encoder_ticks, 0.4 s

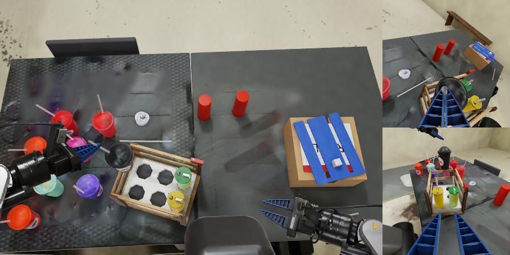R joints 59 -71 -37 -136 28 -47 -8, 218 -189 316, 37 87 -34, 92 -39 -1, 23. L joints 10 93 9 -95 -21 -55 -32, 405 309 370, 51 -75 -41, -65 -66 38, 1. Camera 67 30 1308, 38 -1 -92, -3 -100 -1
2718,1235,1632,503,2364,1509,1957,23,2157,3108,2150,968,1812,1427,1686,1

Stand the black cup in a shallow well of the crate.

2718,1235,1632,503,2364,1509,1957,24,1830,3059,1891,1035,1743,1374,1656,0
